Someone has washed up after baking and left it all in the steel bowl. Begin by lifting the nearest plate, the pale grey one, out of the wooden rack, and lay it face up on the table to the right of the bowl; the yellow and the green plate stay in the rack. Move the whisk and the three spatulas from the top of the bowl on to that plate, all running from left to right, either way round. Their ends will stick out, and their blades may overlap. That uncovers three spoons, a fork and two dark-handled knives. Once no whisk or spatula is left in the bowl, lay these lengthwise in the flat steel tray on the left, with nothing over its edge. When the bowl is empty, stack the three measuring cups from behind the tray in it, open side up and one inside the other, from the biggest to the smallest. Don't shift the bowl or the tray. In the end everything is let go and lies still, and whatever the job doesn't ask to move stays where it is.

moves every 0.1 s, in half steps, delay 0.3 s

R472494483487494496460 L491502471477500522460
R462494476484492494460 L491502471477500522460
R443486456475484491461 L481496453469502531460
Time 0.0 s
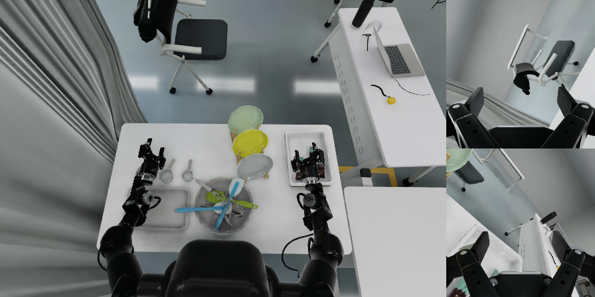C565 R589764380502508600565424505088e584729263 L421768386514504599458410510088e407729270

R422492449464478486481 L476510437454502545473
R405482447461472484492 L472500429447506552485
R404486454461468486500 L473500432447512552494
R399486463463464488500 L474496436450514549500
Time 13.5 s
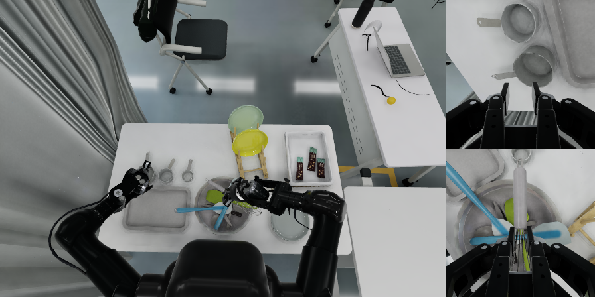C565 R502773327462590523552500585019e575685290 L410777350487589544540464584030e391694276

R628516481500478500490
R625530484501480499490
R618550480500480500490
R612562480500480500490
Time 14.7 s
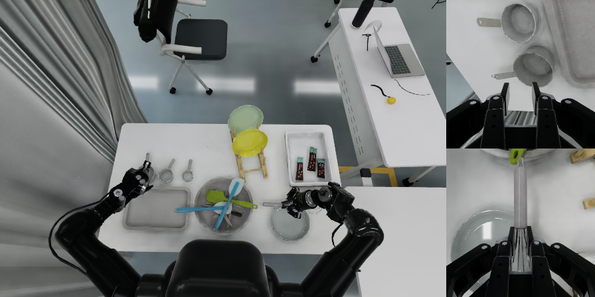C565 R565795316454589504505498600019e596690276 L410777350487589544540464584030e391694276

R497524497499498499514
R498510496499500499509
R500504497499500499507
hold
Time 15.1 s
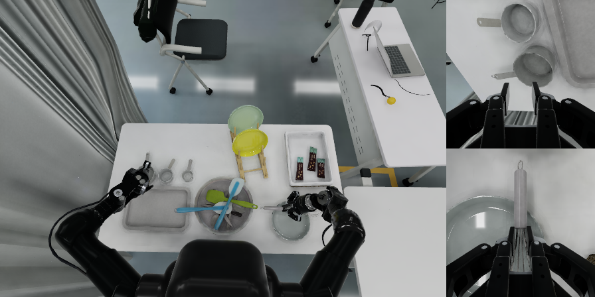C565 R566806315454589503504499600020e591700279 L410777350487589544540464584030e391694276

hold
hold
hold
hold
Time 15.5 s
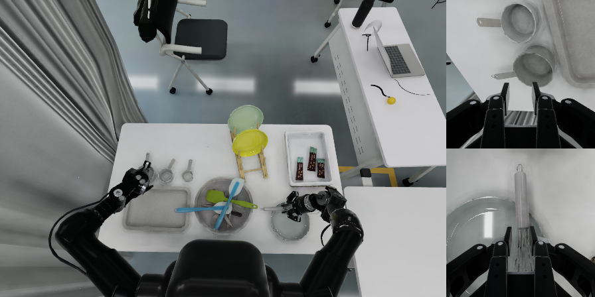C565 R566807315454589502504500600028e591701279 L410777350487589544540464584030e391694276

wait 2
R506464500501498499500
R510428498
R471420509514482494523
R428434511522466488523
R388446507523456486515
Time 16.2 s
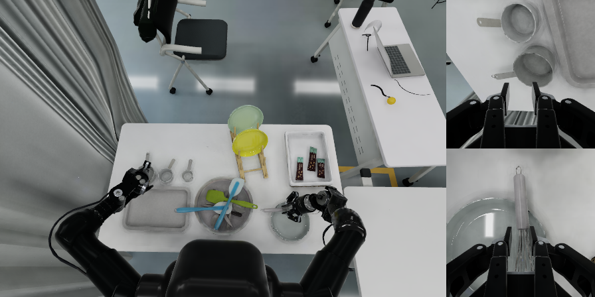C565 R566803314454589501503500600028e591697279 L410777350487589544540464584030e391694276

R384456509523454483500
R376466506520450483500
R376470503520450483500
R373478504520448483500
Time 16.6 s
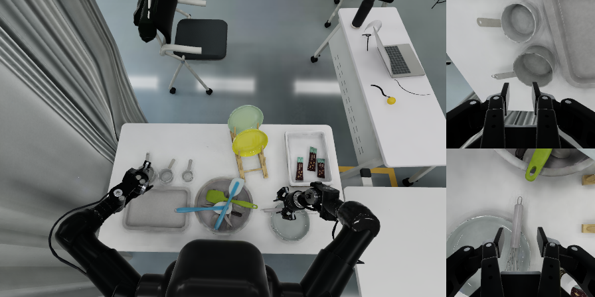C565 R550791315465594504475486596050e588681283 L410777350487589544540464584030e391694276

R371484502519448482500
R370492501516448479500
R370496498513446480500
R371502502513446480500
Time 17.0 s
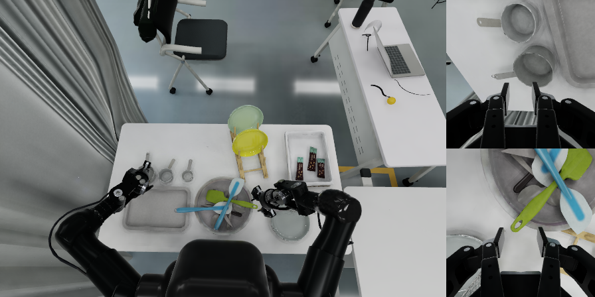C565 R529788316475597507446480582050e575676290 L410777350487589544540464584030e391694276

R374506502513446480500
R421506498508466488500
R466502496503488497500
hold
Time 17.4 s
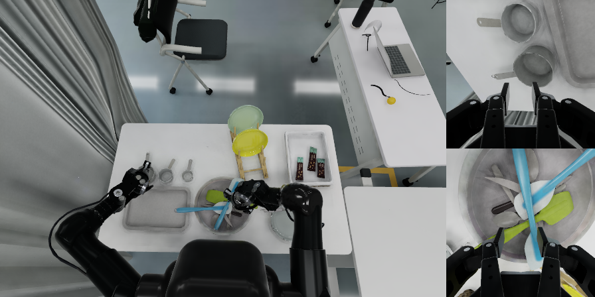C565 R506788316487599509418484556050e552677295 L410777350487589544540464584030e391694276

hold
hold
hold
R500526503
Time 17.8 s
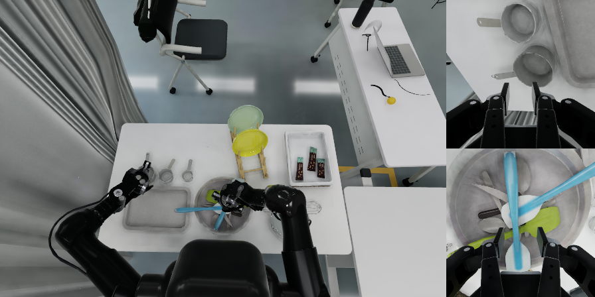C565 R499788315489599510413486547050e542679295 L410777350487589544540464584030e391694276

R500556503
R498560496
R495546493
R496536496
R497534497
R497522497499500501460
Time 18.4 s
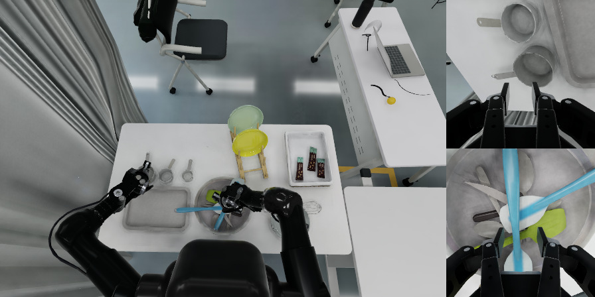C565 R499797317490599511413486546050e543687295 L410777350487589544540464584030e391694276

R497510494499500501460
R498502496499500501462
R497500497499500501481
R499500499500500500495
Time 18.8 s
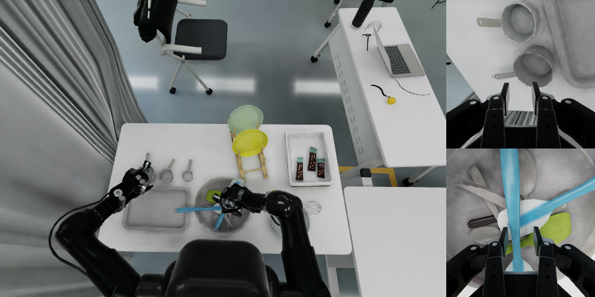C565 R498802317490599511413486547029e545694294 L410777350487589544540464584030e391694276

hold
hold
hold
R500482497
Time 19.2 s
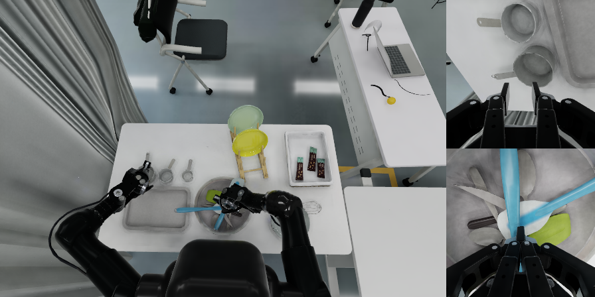C565 R498802317489599511413485547000e545694294 L410777350487589544540464584030e391694276

R500464497
R500438506
R502424507
R502450510
R503482508
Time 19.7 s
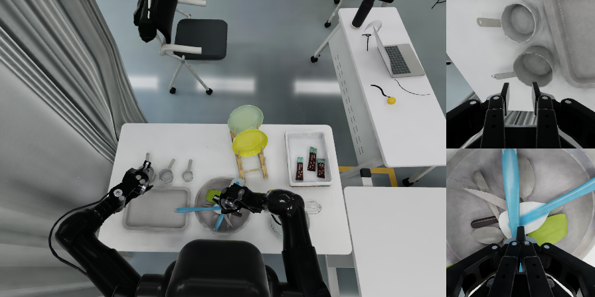C565 R498797315489599510413486546000e546691295 L410777350487589544540464584030e391694276

R503498503
hold
hold
hold
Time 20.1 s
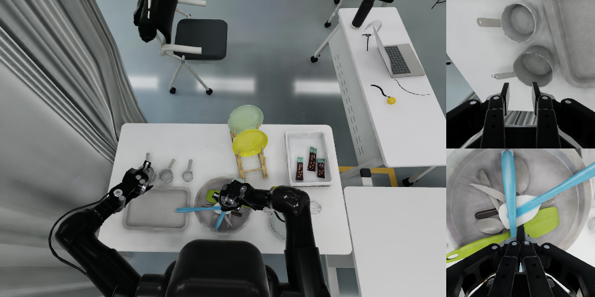C565 R498790316489599510413485546000e548685295 L410777350487589544540464584030e391694276

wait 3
R511514499486492512537
R521528498476482524537
R529552504480488519529
R517566499486494512510
R501556493492496506500
R494538492
R490528493
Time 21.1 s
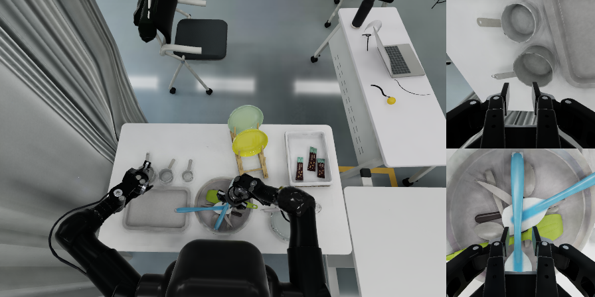C565 R501796317477597497411480540036e553691295 L410777350487589544540464584030e391694276

R491528495
R491522495
R494516495
R496508496
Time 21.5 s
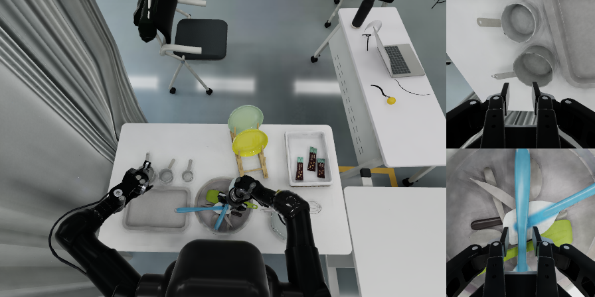C565 R501803316475597494411479540036e551698294 L410777350487589544540464584030e391694276

R497504497
hold
R498502496
R498502496
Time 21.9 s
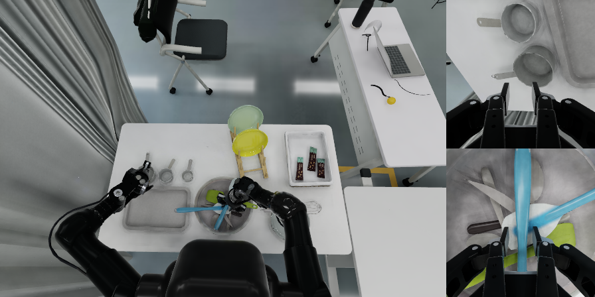C565 R500805316475597494411479540036e549701293 L410777350487589544540464584030e391694276

R498502496
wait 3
R500500500500500500463
R500500500500500500463
R500500500500500500476
R500500500500500500485
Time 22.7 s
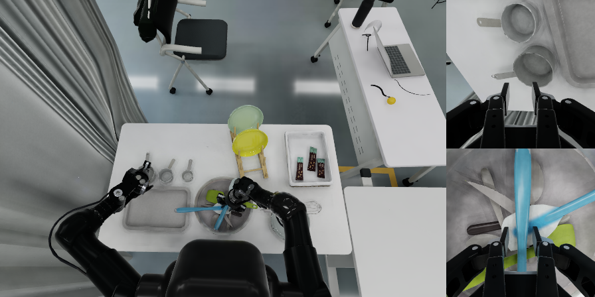C565 R500806315475597494411479540031e549701293 L410777350487589544540464584030e391694276

R500500500500500500485
R500500500500500500485
R500478500
R500456500
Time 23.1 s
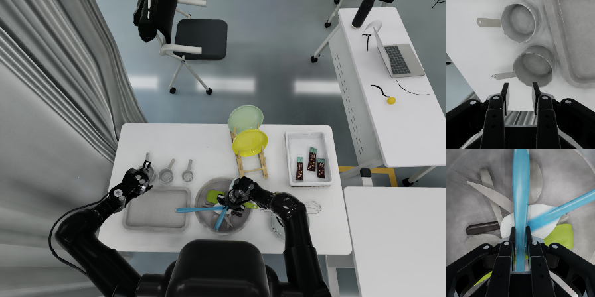C565 R500806315475597494411479540016e549700293 L410777350487589544540464584030e391694276

R499424504
R500406508
R501436511
R501474511
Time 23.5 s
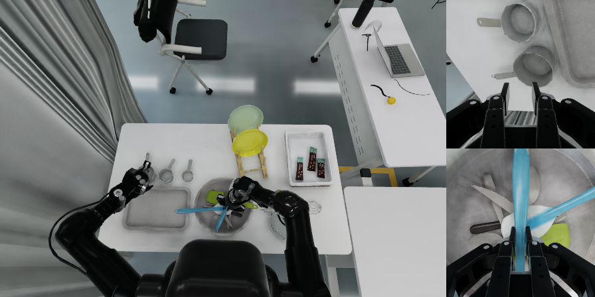C565 R500800314475597493410480539016e551696294 L410777350487589544540464584030e391694276

R500494506
R500496506
R499498504
hold
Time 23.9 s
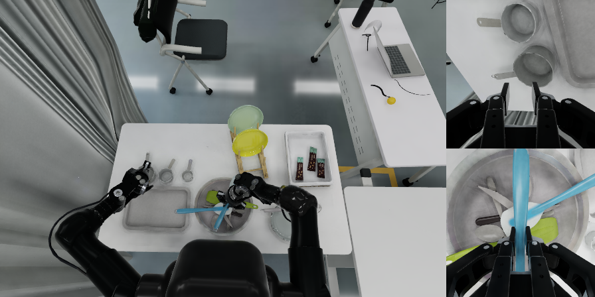C565 R500791315475597494410480539016e554688295 L410777350487589544540464584030e391694276

hold
hold
hold
R535496488504476496490
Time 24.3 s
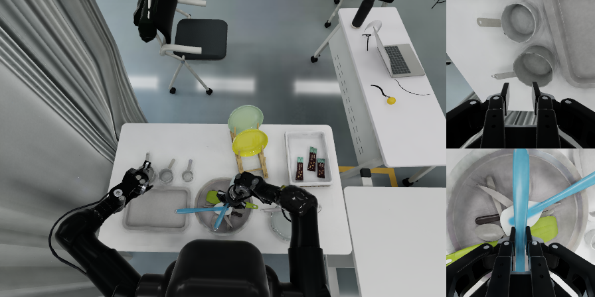C565 R500791315475597494410479539016e554688295 L410777350487589544540464584030e391694276

R568492475507450490490
R591492471506442484490
R588492472506442487490
R588494472504442487490
R589496470502442486490e518466495
R586498470501442487490e521474495
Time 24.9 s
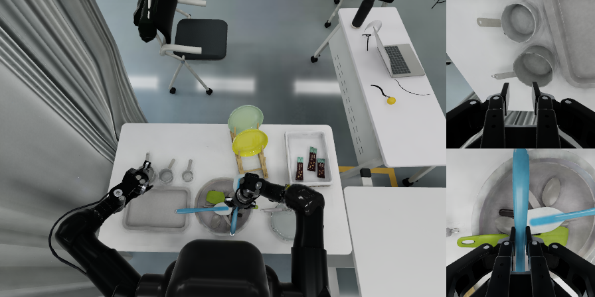C565 R513789310484598491401485506016e557682295 L410777350487589544540464584030e391694276

R586500467498442490490
R588504469495442490490
R589506467494442489490
R586510467491442489490
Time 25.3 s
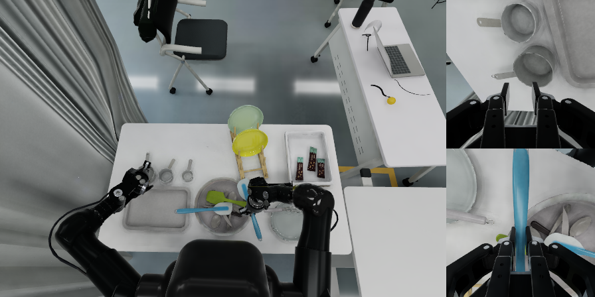C565 R531789305497599489407493463016e562677294 L410777350487589544540464584030e391694276

R585512466489444488490
R586516465488444489490
R586518462484442491490
R587520463483444492490
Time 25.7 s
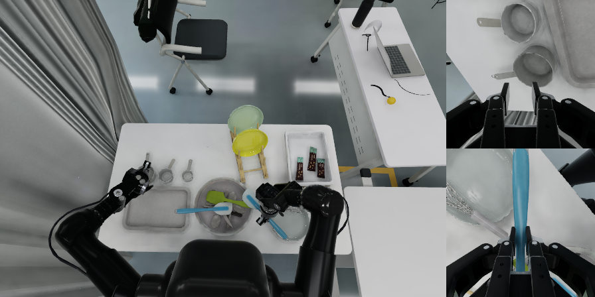C565 R549790299511599487431498427016e567676293 L410777350487589544540464584030e391694276

R586522465481444491490
R583530465481446491490
R579536463481446491490
R548550474487466494490
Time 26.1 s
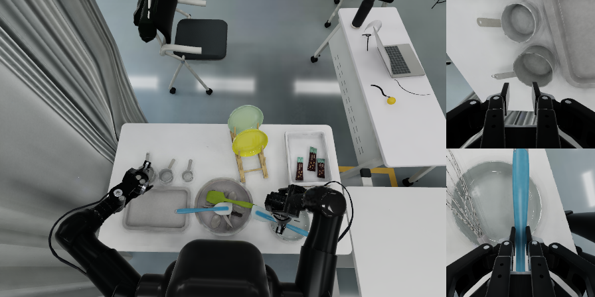C565 R567794294523596484467492406016e568677293 L410777350487589544540464584030e391694276

R519562485491488498490
R504556493
R504542493
R500522494500498500514
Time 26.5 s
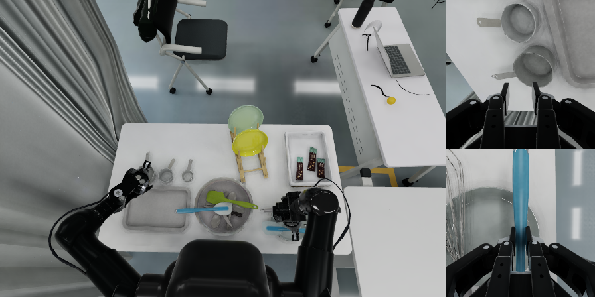C565 R579802290533593483495484401016e566682294 L410777350487589544540464584030e391694276

R500508494500498500509
R501502496499498499507
R501502496
R501502496
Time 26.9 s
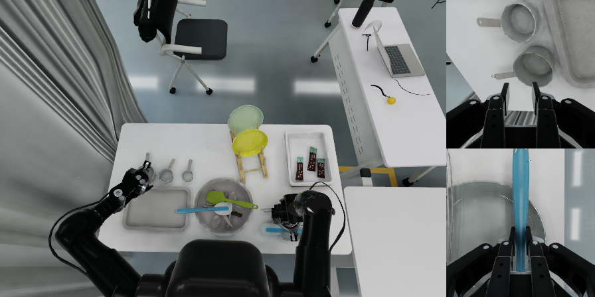C565 R580808289533593483495483401020e565690294 L410777350487589544540464584030e391694276

hold
hold
hold
hold
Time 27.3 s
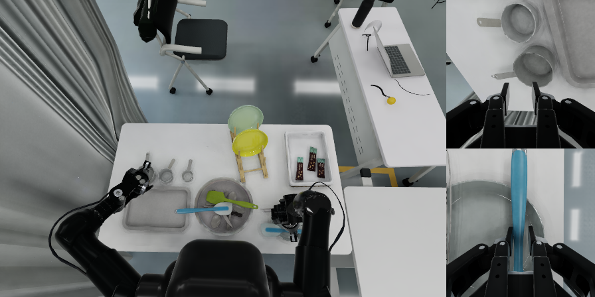C565 R580808289533593482496483402024e565689294 L410777350487589544540464584030e391694276

hold
R490464505501504501500
R481426507501506501500
R453432522512530505526
R432458527520552507526
R428478526522560509517
R429484522520560507500
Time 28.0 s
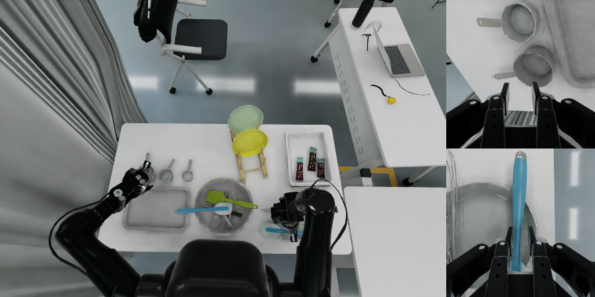C565 R575799289531593481487485402032e566683294 L410777350487589544540464584030e391694276

R430488520517562508500
R430490518516562509500
R430492520515562508500
R427492521513562509500
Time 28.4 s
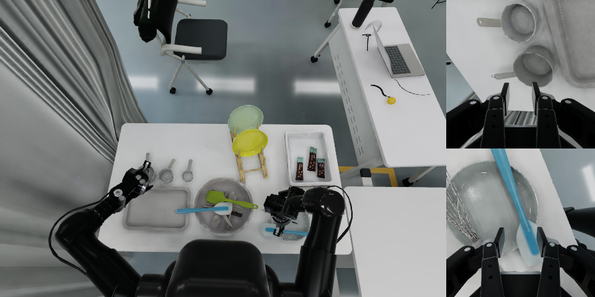C565 R562796293520597484451496413049e569679293 L410777350487589544540464584030e391694276

R426492522510562509500
R427492521509562511500
R426494522506560511500
R427494521505562513500
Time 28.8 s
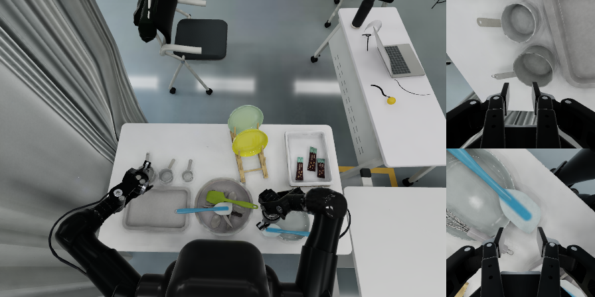C565 R547794296507599487417499444049e570680293 L410777350487589544540464584030e391694276

R426494522503562511500
R429494519501562511500e472500507
R426496519499562513500e468498509
R429494525499560510500
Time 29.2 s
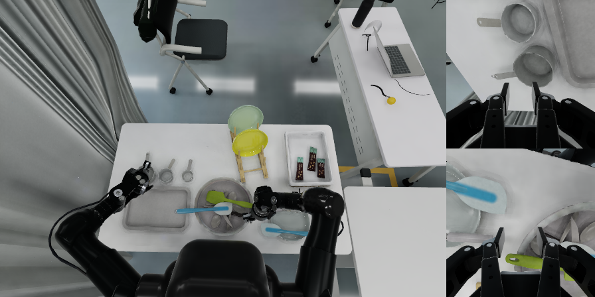C565 R530793300493599491401492492049e568681293 L410777350487589544540464584030e391694276

R425494524496560513500
R426496519494560516500
R427498518489562515500
R427498518488562516500e480522504
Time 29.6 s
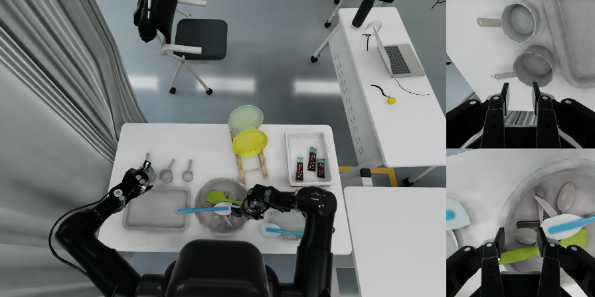C565 R516792303482598495406485531049e565682294 L410777350487589544540464584030e391694276

R426498519488560516500e479524502
R430498520487558515500
R424498518482560516500
R427500518481558518500
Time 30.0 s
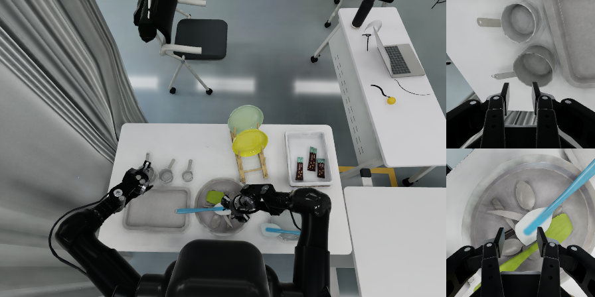C565 R501791307470595498432480570049e563688294 L410777350487589544540464584030e391694276

R426500516481558518500
R429502516481560518500
R456502506488534511500
R487502499496508504500
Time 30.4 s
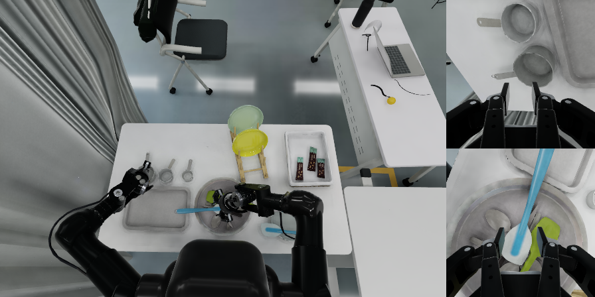C565 R486790312459591502470484594049e560696294 L410777350487589544540464584030e391694276

hold
R500498503
R502500504
R502500504
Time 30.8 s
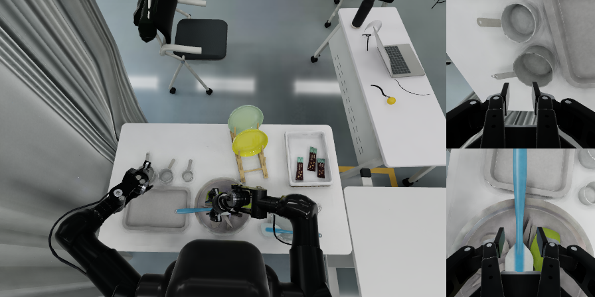C565 R478790313454588505490489599049e558702293 L410777350487589544540464584030e391694276

R502500504
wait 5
R497528500
R493556502
R490558493
R485542492
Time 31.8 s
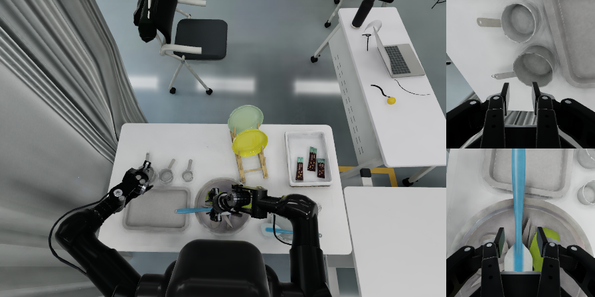C565 R478791314453588506490489599049e558703292 L410777350487589544540464584030e391694276

R483532495
R483530495
R487518494499500499460
R494508492499500499460
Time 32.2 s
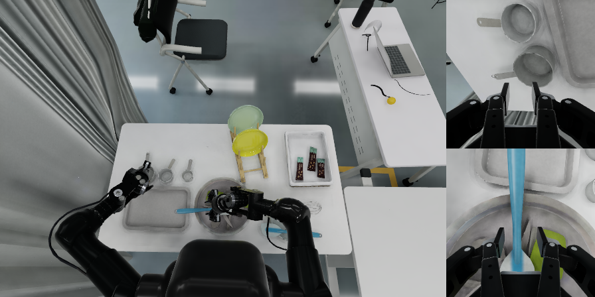C565 R477800315453588506491489599049e554708291 L410777350487589544540464584030e391694276

R498502496499500499462
R498500496500500500482
R498500496500500500486
R498500496499498499486
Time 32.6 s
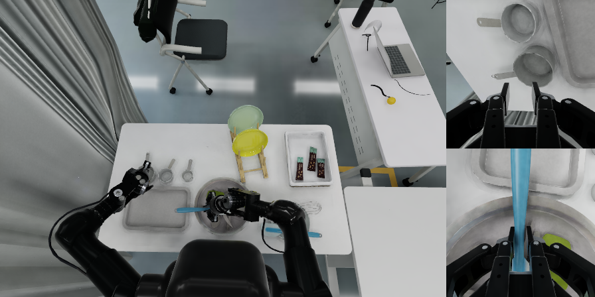C565 R475803314454588506491489599017e551711290 L410777350487589544540464584030e391694276

R500500497499500499487
R500482500e513498501
R500462500e522488506
R499438501
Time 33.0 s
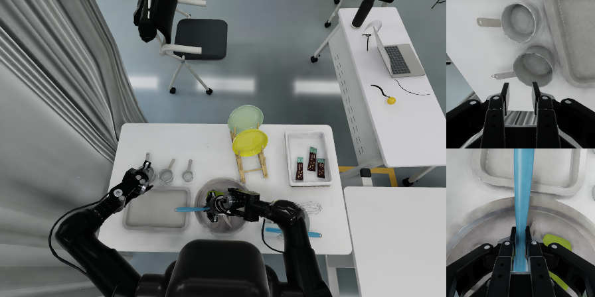C565 R475803314454589505491490599014e551710290 L410777350487589544540464584030e391694276

R502422504
R500446508
R502480507
R500498503
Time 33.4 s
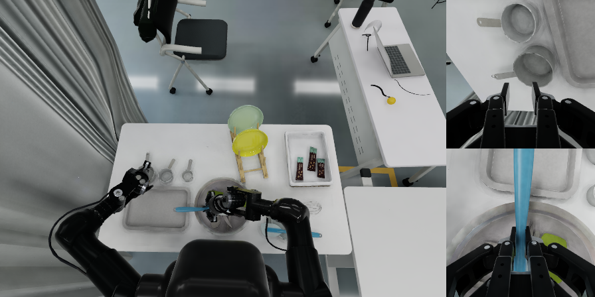C565 R475793313454589504491491599014e554707291 L410777350487589544540464584030e391694276

hold
hold
hold
hold
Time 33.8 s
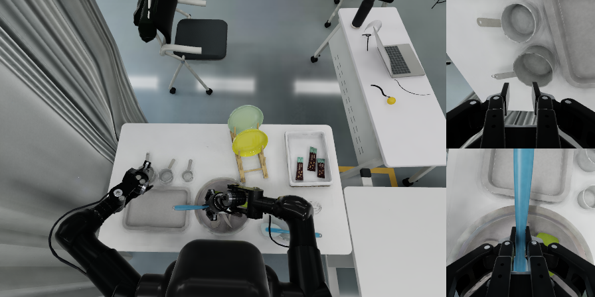C565 R475791314454589505491490599014e556704292 L410777350487589544540464584030e391694276

R531498496510476495490
R560498490518450489490
R580498492523444483490
R576496493523444483490
R576498491522442485490
R577498492519442485490
R577498489518444486490
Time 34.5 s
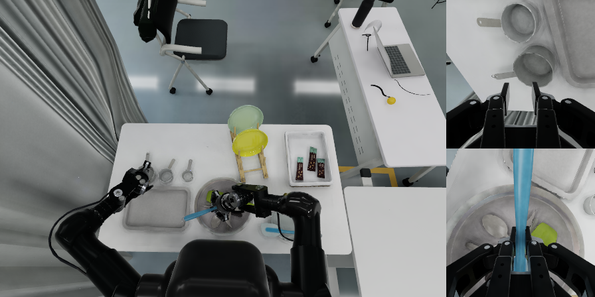C565 R488791310461592502453479586014e560696294 L410777350487589544540464584030e391694276

R576498491518442486490
R576498491515442487490e506452500
R576498491515442487490e501454499
R576498491512440487490
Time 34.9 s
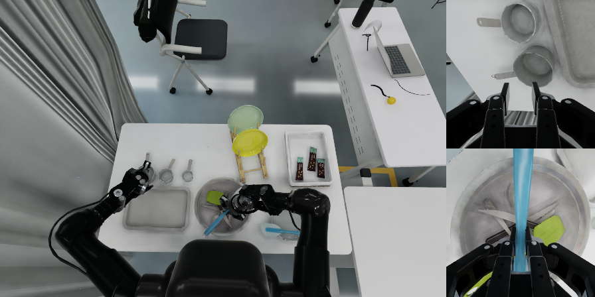C565 R503791307470596499420475555014e563687294 L410777350487589544540464584030e391694276

R575500489511440488490
R575500489511440488490
R574500486508440488490
R573502488505440488490
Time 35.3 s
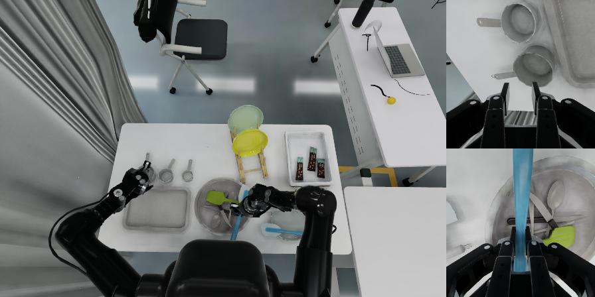C565 R517791305479598498404479518014e564680294 L410777350487589544540464584030e391694276

R576502488504442490490
R574502486502440489490
R576504485501440490490
R573504485498440490490
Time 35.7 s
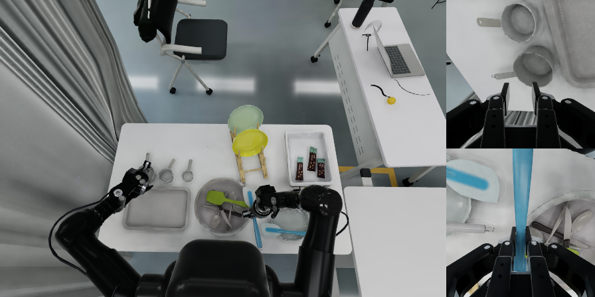C565 R532792303488599496405487473014e566675293 L410777350487589544540464584030e391694276

R576504485498442490490
R573504485498440490490e515496495
R574506484495440490490
R573508482491442492490
